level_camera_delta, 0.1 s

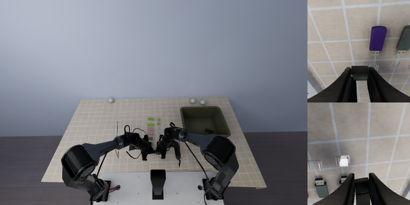R 23 824 261, -31 94 -14, 4 -14 -99, 19. L -27 807 258, 40 92 0, 3 -1 100, 18. Camera 866, -1 78 62, 100 1 0

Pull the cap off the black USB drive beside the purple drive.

R521507497499500498481 L484493499499500501482
